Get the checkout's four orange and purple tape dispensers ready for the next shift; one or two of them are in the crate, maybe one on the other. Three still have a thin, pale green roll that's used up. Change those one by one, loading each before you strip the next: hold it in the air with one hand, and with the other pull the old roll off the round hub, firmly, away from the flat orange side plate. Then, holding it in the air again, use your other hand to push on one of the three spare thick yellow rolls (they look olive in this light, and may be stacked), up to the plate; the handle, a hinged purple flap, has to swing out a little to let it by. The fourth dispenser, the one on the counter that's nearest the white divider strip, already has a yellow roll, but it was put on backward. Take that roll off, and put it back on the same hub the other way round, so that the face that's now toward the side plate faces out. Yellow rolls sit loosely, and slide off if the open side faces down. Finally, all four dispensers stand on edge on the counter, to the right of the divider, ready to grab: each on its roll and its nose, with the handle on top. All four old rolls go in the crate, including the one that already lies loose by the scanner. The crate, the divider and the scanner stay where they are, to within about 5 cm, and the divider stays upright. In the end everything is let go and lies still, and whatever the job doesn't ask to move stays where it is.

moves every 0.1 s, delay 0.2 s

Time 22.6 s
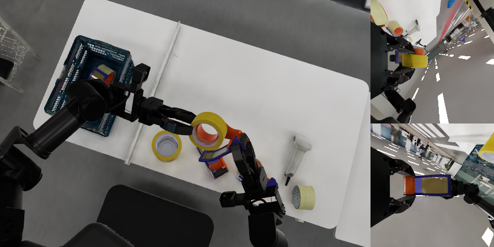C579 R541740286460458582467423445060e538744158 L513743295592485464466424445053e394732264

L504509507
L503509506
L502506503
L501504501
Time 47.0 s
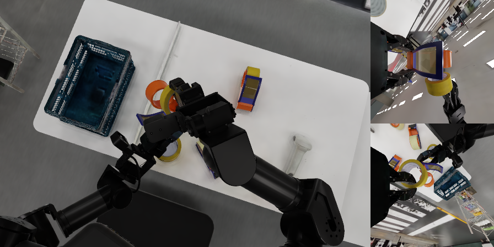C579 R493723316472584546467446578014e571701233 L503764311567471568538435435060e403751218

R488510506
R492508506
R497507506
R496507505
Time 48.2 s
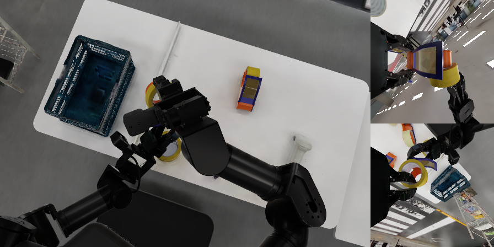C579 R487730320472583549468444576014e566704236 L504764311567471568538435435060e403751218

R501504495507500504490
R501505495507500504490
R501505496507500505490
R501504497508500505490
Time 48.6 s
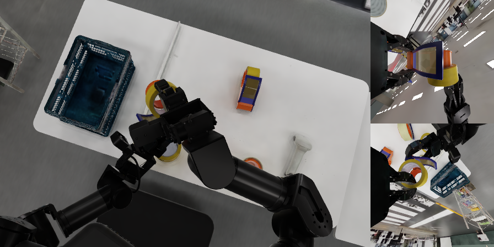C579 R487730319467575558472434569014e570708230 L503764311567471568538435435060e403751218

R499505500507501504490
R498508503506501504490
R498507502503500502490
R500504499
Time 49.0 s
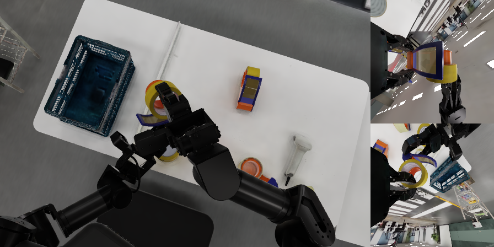C579 R487732319463566566476425562014e572711225 L503764311567471568538435435060e403751218

hold
hold
R498503503
R497505507
R497504506500500501529
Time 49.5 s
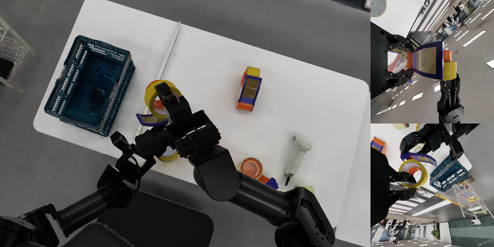C579 R487733320463565566476425561013e572713224 L504764311567471568538435435060e403751218

R499501503500500501529
R499501501500500500525
R499502500500500500510
R499502500
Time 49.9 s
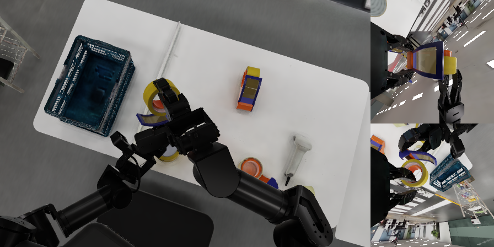C579 R486733321462565566477424561040e571713224 L503764311567471568538435435060e403751218

hold
R499502499
R499502499
R504495492499500500505
R508488484499500500505
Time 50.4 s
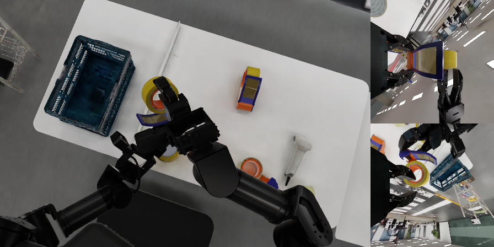C579 R486733320462565566477424561041e572713223 L503764311567471568538435435060e403751218

R509500483500500500522
R507516485500500500520
R505527488499500500530
R502527492500499500521
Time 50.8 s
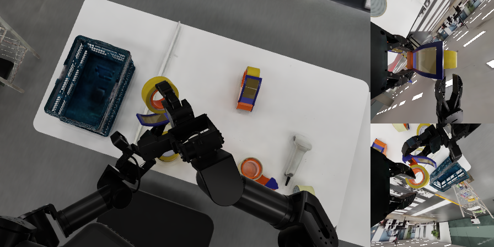C579 R489735315462565566477424561061e574713219 L503764311567471568538435435060e403751218

R499521500500500500514
R497516507499500499506
R495509509
R497506508
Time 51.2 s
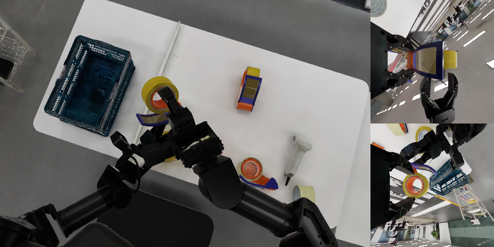C579 R488743315462565565477425562079e575716217 L503764311567471568538435435060e403751218

R497505507
R497505507
R498503505
R500500503e497504499
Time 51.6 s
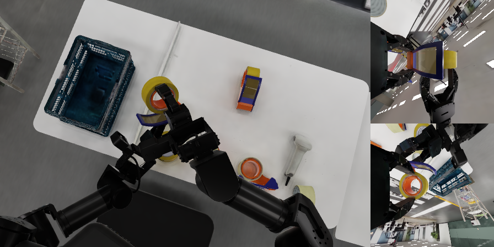C579 R487745317462566565476425562079e573717218 L503764311567471568538435435060e403751218

hold
hold
hold
hold
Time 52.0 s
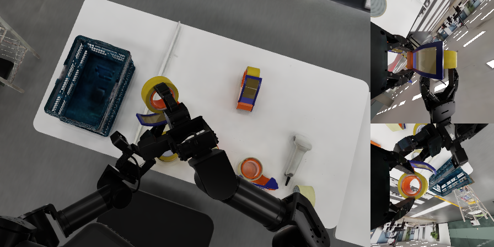C579 R486745318462566565476425562080e572717218 L503764311567471568538435435060e403751218

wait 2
R507491491
R512482482
R516476475
R518476473499500501500 Le495499509
R520483479499501502500 L501512508496502512490e475495521
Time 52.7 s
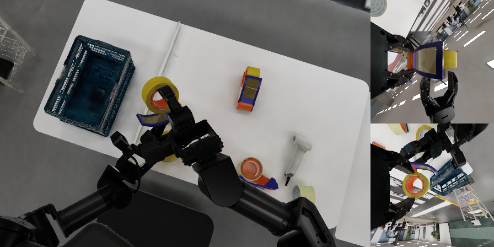C579 R491740312462565565476425561080e576715214 L504764311567471568538435435060e401750220

R521490485499501502500 L504526515493505524490
R521495488498501502500 L503528520492507530490
R521495490498501502500 L506530522490508533490
R520496491498501501500 L505530523490509535490
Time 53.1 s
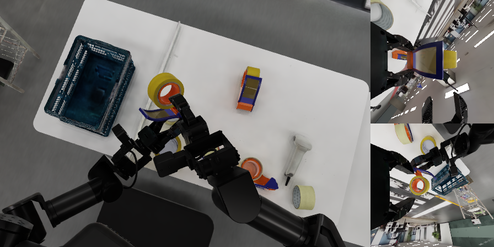C579 R500735305461566564480426564080e583711205 L505778317576506564556444439060e391746232

R521497490498501501500 L505528524490509535490
R514497492 L505528525490508535490
R508498496499501501500e502500491 L505529527490508535490
R501499497e499503497 L505531528490508535490
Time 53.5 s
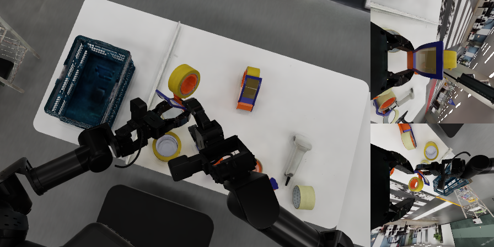C579 R507734303462567564482427566080e586708199 L506792324570550552570465438060e391739250

R499500497 L504532529490508536490
R498500498 L502538528491507532490
R498500498 L499543527492505529490
R498500498 L491545518496502518490
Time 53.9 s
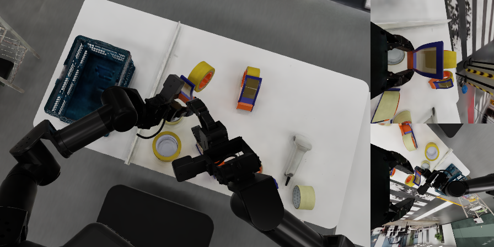C579 R508733303462567564483427566080e587708198 L510806333543584534572491431060e413729269

R498500498 L489540512499499508490
R499501498 L487532507500498503490
L493521503
L499509502
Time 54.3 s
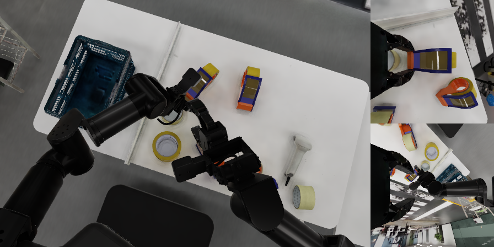C579 R508733302461567564483427566080e587708198 L508822336530591530571499430060e434721273

L498506498
L496506497
L495506497
L495506497
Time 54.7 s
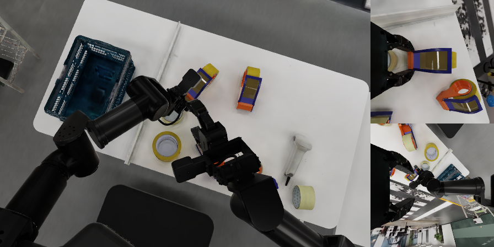C579 R508734302461567563482427566080e587708198 L509823338531590531572500430060e437721273

L495506497
L495506497
L494506497
L494506497
L494506497
L495506497
L495506497
L494506497
L494506497
L494506497
L494505497
L494504497
L494504497
L494504498
L495503498499499502514
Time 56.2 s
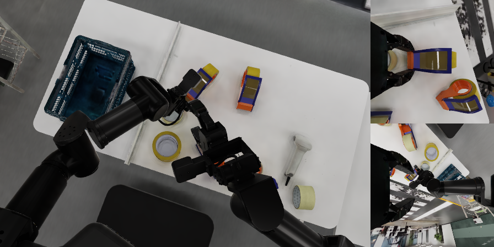C579 R508734302461567563483427566080e587708198 L509823337531590531572500430060e437721272

L495503498
L495502499499500501519
L500496504501500499513
L502496503501500499507
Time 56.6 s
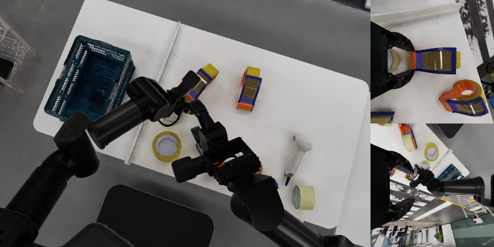C579 R508734302461567563483427566080e587708198 L507824336529591530572500430072e437721272

L503497502
L502497502
L502497503
L502497502e501495503
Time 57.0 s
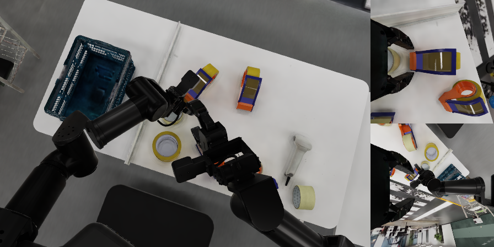C579 R508734302461567563483427566080e587708198 L507824336529591530572500430079e436721273

L501498502
L497499503
hold
hold
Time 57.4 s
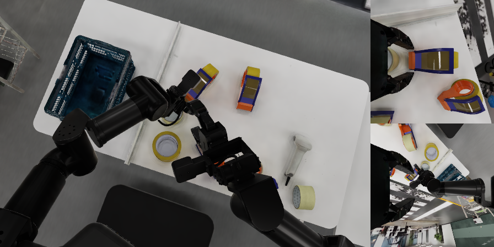C579 R508734302461567563483427566080e587708198 L508823337529590531572500430079e436720273

hold
hold
hold
hold
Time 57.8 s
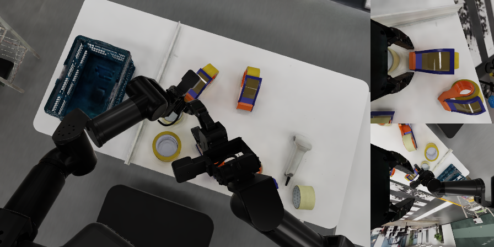C579 R508734302461567563483427566080e587708198 L508823337530591530572500430079e435720273

hold
hold
L498486498
L495472495
L496456493
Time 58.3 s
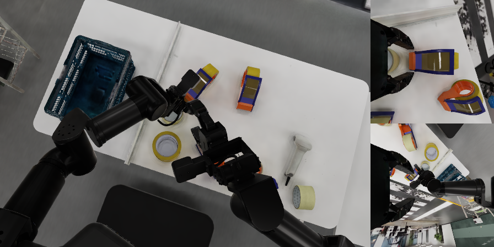C579 R508734302461567563483427566080e587708198 L507821336529591530572500431079e432720274

L499448491
L496446489500502499500
L491450486
L475477472497504502514
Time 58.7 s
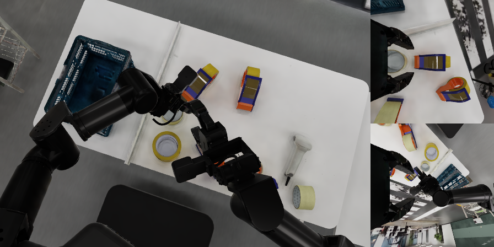C579 R508734302461567563483427566080e587708198 L504803333528591530572501430079e420721277

L462502459495506503514
L462513460495506504518
L472510468496505502511
L488503483499503500507
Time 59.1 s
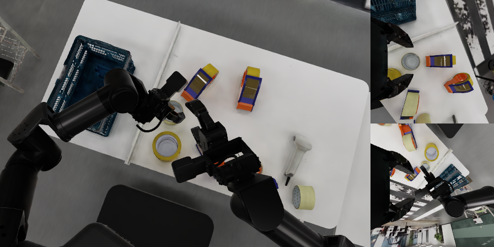C579 R508734302461567563483427566080e587708198 L490799320526594524567500426093e408723276

L495502494
hold
hold
hold
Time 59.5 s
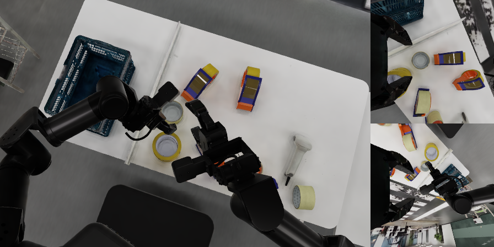C579 R508734302461567563483427566080e587708198 L487800316526594522565499424099e403725274

L507509507
L514517513
L518526515
L518532517
L510535509
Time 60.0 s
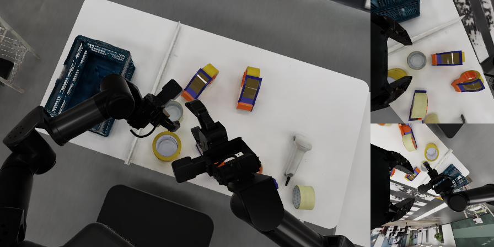C579 R508734302461567563483427566080e587708198 L492806321527594522565499424099e408725274

L502535503
L497530499
L498523497
L499511498499500501460
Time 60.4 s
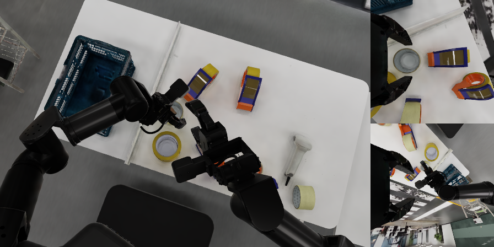C579 R508734302461567563483427566080e587708198 L495818323527594522565499424099e415725275

L499504498499500501460
L500500499500500500460
L499498498500500500460
L499499499500500500460
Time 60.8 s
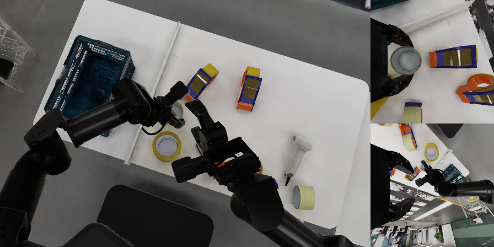C579 R508734302461567563483427566080e587708198 L495821323526594522565500424085e417725274

L500499500499500500460
hold
hold
hold
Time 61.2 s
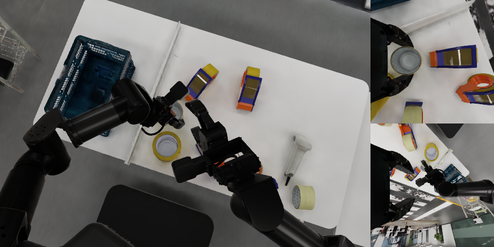C579 R508734302461567563483427566080e587707197 L494821323526594522566500425085e416725274

hold
R503513497500490493500 L500485499
R507526495500479486500 L500471499
R514533496500477483500 L493455508
R515533497500477484500 L486447512501498499490
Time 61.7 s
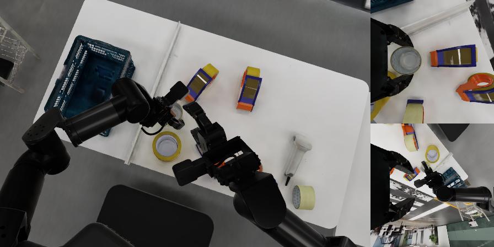C579 R507738300458570557465429562080e588706198 L494816322525595521565499424085e414724275

R514533496500477484500 L471445521502496500490
R514533497501477483500 L464447523502496500490
R512532496501476484500 L457450527502496500490
R512532496500476484500 L458450526501496500490
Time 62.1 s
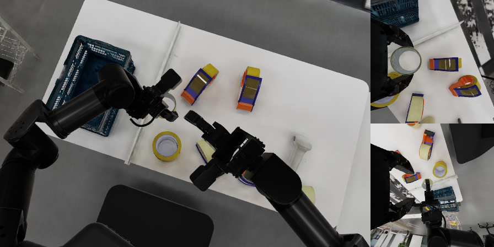C579 R513754297458581541428443539080e588703202 L482793329524594522569500427085e404718279

R512532497500477484500 L455451527501495501490e469469512
R511531497501476484500e487505527 L454453528502495501490e467465511
R510531496501476484500e486505527 L447462532503493502490
R509530497500476484500 L445470531502492502490
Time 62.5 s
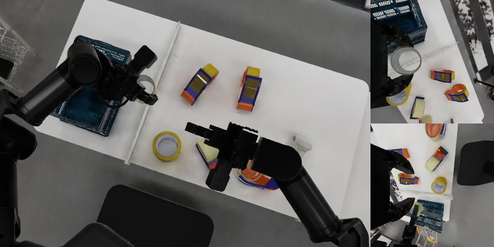C579 R517765294465589529409460513080e585703211 L466776338522594524573500431085e394710282

R510531496500476484500 L442486534501490502490
R510531496501476484500 L442498536501489502490e478478499
R510531495501476484500 L442513534501488503490e481483498
R508530495500476484500 L441521535502488504490
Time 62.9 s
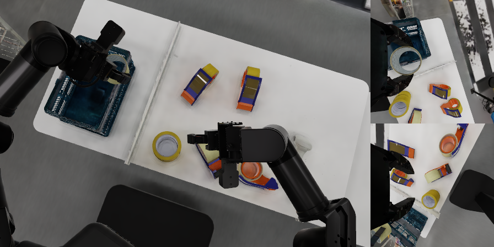C579 R521779292478596520404483479080e579704221 L444769351517594528581502441085e384701283

R506522497500482488500 L461537521500492502490
R503514498500488492500 L479547510500495501490
R502506500500494496500 L493556500
R498501501e502488505 L497558497
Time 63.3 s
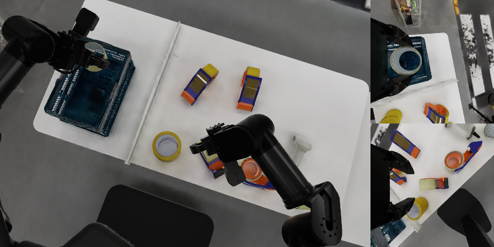C579 R525788290491598516411499455080e574704227 L428781362511594532587506452085e382700282

R499499502e505485504 L498557497
R503499501 L497557496
L497550496
L497544497
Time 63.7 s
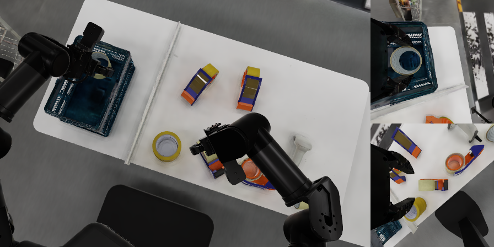C579 R524789290491598515412499453080e574702229 L428804362511594532587506452085e386707281

L497531499
Re503490502 L497522498
Re503490502 L497510499
L498504499
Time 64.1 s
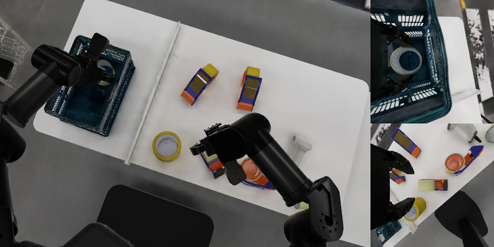C579 R524789290491598515412499453080e574701229 L428817361511594532587506452085e391712280

hold
hold
hold
hold
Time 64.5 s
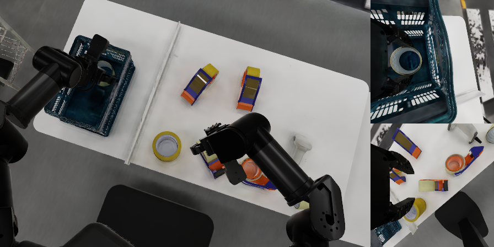C579 R524789290492598515412500453080e575700230 L427818361510594531588506452085e392713280

hold
hold
hold
hold
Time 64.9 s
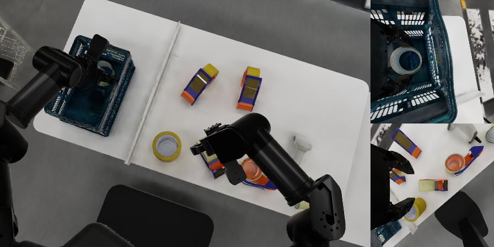C579 R524789290492598515412500453080e575699229 L427818361510594531587506452085e392713280

R503507494501500500500 L500500500500500500514
R507514488502499500500 L500500500500500500512
R508526483 L500500500500500500510
R506533483501499500500 L500500500500500500505
